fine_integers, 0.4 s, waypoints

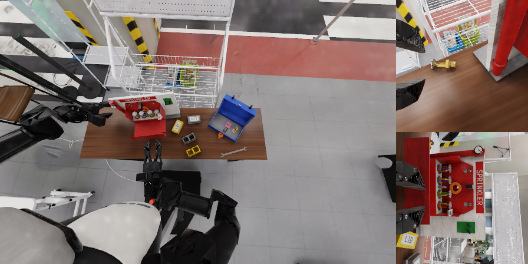R 359 -6 187, 99 14 -10, 14 -99 0, 31. L 574 312 112, 48 -16 -86, -78 38 -50, 47. Camera 240 -253 854, 26 0 -97, 2 -100 0
35939,-643,18654,-22540,-1587,-20441,3062,57364,31211,11224,-14782,23182,-5737,4673

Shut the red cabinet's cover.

34508,2759,11657,-22033,-1509,-20907,2958,57357,31211,11221,-14796,23179,-5752,4692
